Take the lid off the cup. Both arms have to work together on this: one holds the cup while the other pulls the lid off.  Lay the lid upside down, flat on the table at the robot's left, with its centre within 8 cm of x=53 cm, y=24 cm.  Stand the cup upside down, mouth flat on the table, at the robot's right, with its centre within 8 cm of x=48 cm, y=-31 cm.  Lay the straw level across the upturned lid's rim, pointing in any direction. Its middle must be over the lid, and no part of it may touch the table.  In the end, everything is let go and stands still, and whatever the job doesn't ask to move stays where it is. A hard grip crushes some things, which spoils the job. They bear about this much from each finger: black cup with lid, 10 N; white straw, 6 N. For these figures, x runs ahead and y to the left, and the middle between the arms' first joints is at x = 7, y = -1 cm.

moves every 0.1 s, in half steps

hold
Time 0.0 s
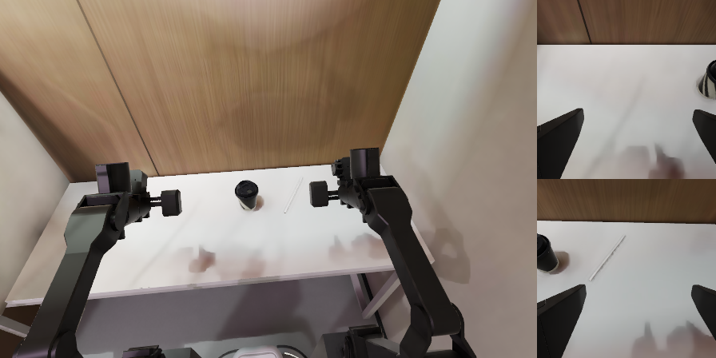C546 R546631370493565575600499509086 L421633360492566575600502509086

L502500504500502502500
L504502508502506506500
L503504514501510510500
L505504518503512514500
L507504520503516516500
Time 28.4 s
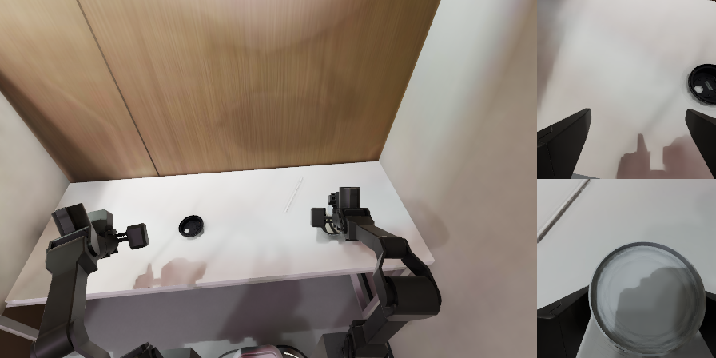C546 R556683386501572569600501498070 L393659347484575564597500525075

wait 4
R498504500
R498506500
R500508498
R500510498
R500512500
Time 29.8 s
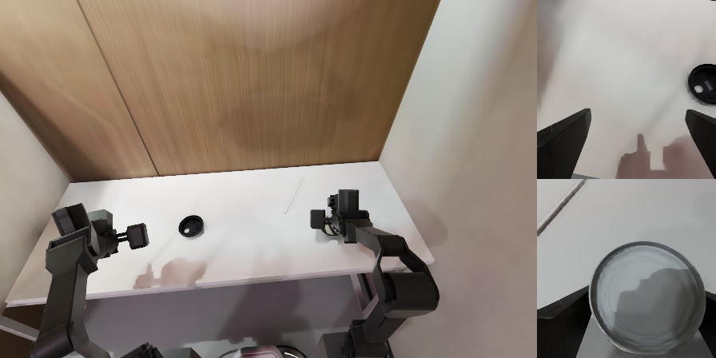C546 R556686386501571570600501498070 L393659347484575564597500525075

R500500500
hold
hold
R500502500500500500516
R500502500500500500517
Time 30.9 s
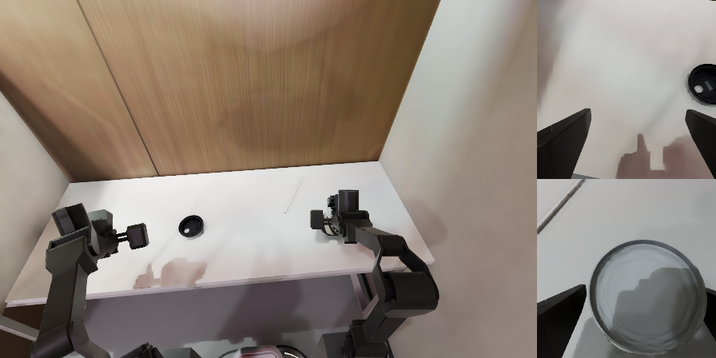C546 R556685386501571570600501498086 L393659347484575564597500525075

R500440496
R500408494
R500394492
R500392492
R500398492
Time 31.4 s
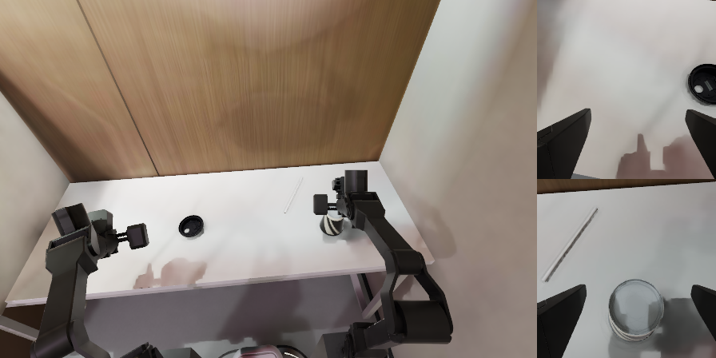C546 R556662385501571570600501498086 L393659347484575564597500525075

R500440494
R500482498
hold
hold
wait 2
R498500506
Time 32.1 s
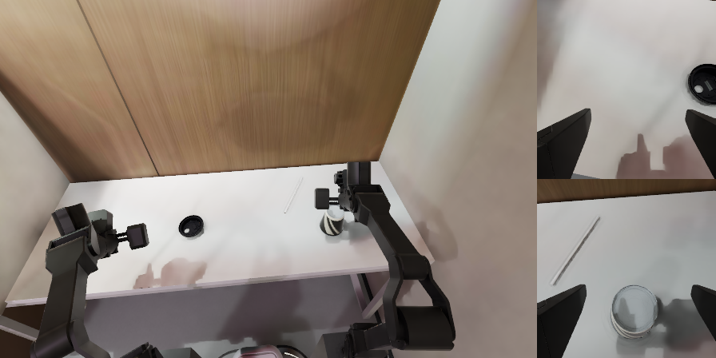C546 R556657384501571570600501498086 L393659347484575564597500525075

R495504520498504500500
R486512539496508502500
R477522559494510502500
R468530574494514504500
R460540584494516502500
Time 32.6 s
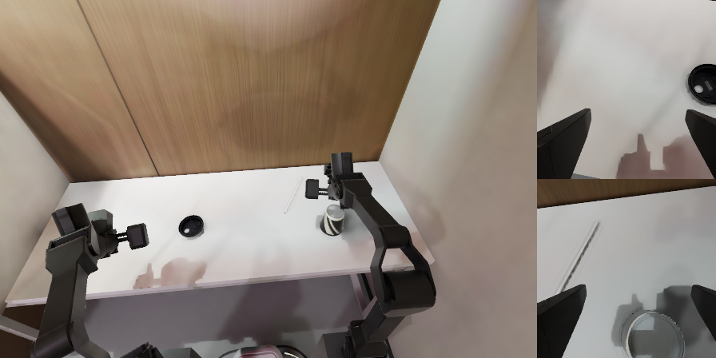C546 R550663397505574567599502490086 L393659347484575564597500525075

R451552590494518502500
R441564587494518500500
R436572583496518500500
R430580575498518500500
R431580563500516500500
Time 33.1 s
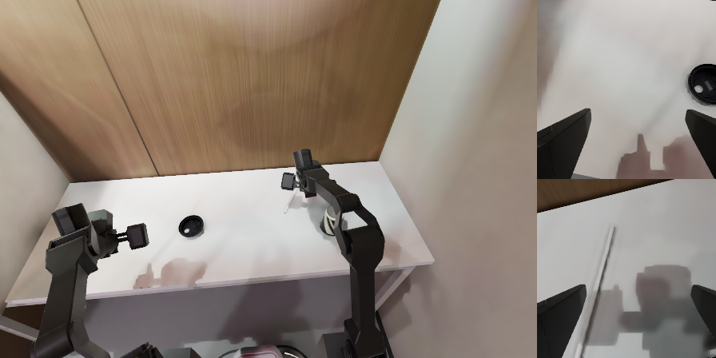C546 R535681417516577562597501475086 L393659347484575564597500525075

R439576549500514498500
R446568535500512498500
R459554524500510498500
R477532515
R492512506
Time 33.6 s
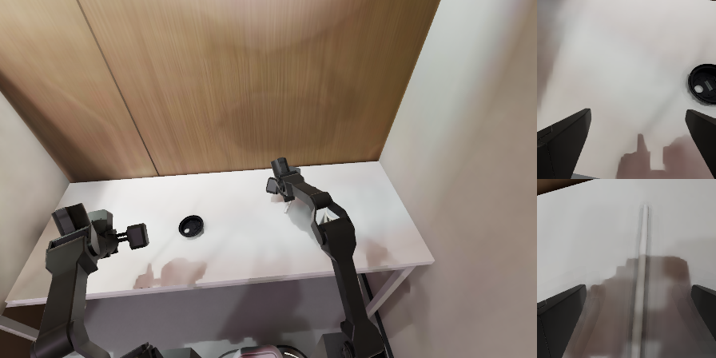C546 R524695424521577561595499468086 L393659347484575564597500525075

hold
hold
hold
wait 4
R502500502502500500460
R500502502502502500460
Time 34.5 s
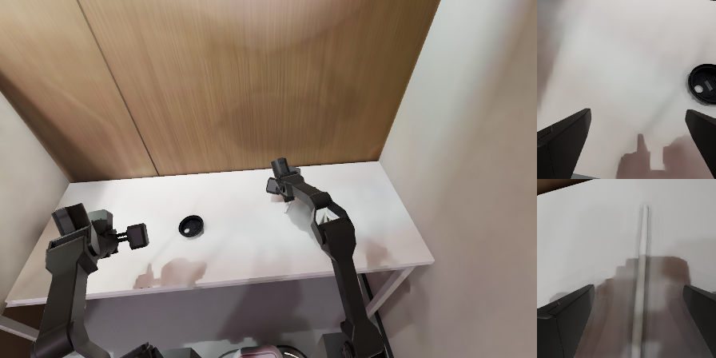C546 R524695424522576561595499467061 L393659347484575564597500525075

R500506500500504500474
R502506500500504500495
R502508500500502500511
R500510500
R500510500
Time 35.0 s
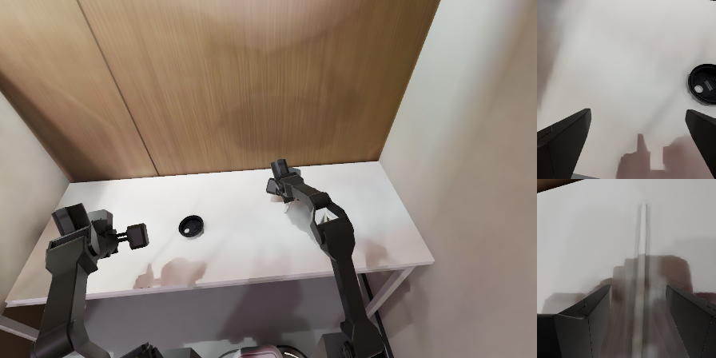C546 R525696424523576561594499466044 L393659347484575564597500525075

R500510500
R500510500
R500508500
R500510500
R500510500
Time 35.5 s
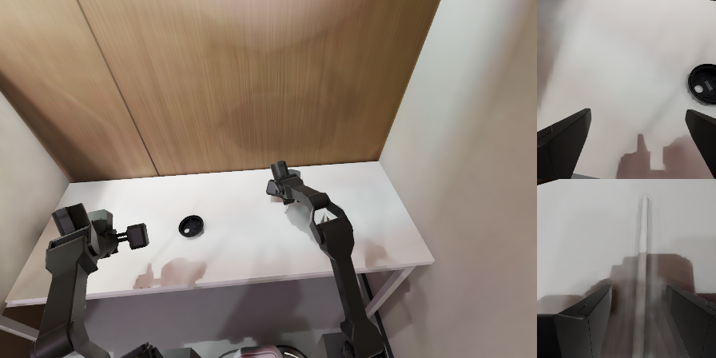C546 R525698424523576561594499466044 L393659347484575564597500525075

R500510498
R500500500
hold
hold
hold
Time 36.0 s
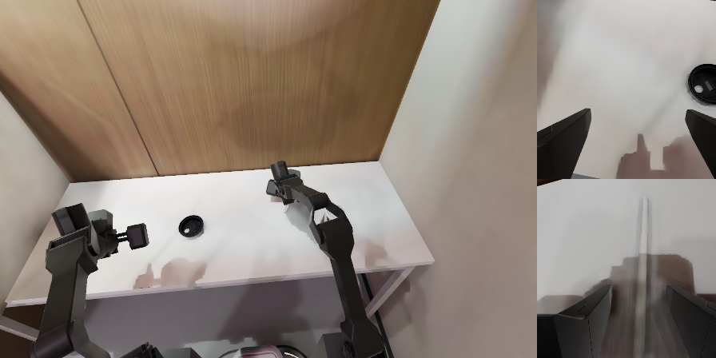C546 R525698424523576561594499466044 L393659347484575564597500525075

R500498500
R500496500
R500498500500500500474
R500498500502500500474
R500498500500500500485
R500498500500500500506
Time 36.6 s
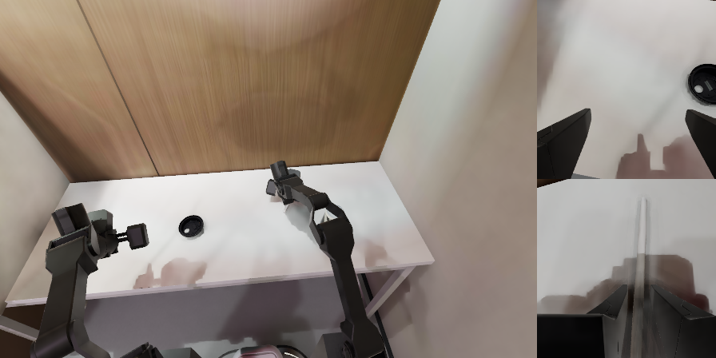C546 R524698424523576561594499466019 L393659347484575564597500525075

hold
hold
hold
hold
hold
R500500500500500500492
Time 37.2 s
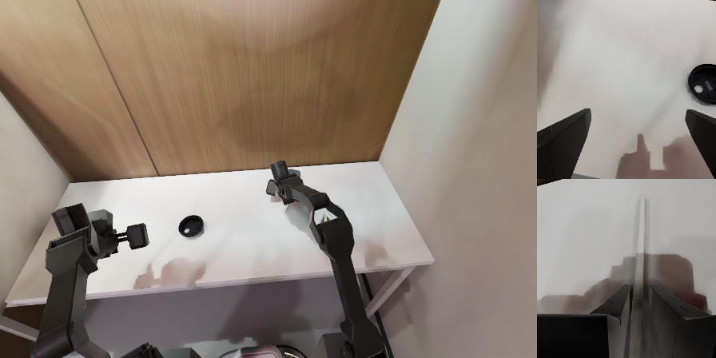C546 R524698424523576561594499466013 L393659347484575564597500525075

R500500500500500500492
hold
hold
hold
hold
R500488500
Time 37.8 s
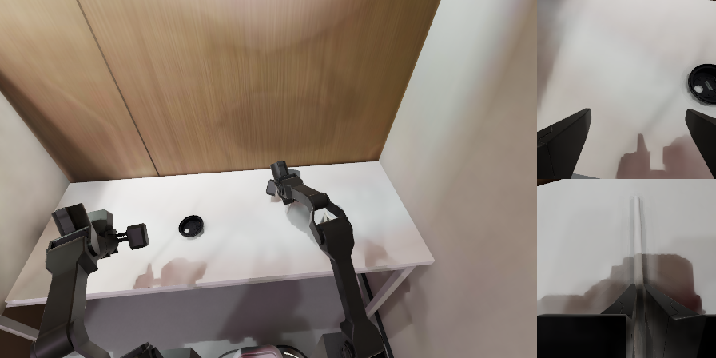C546 R524698424523576561594499466006 L393659347484575564597500525075

R500476500
R500446500
R500420500
R500444500
R500478502
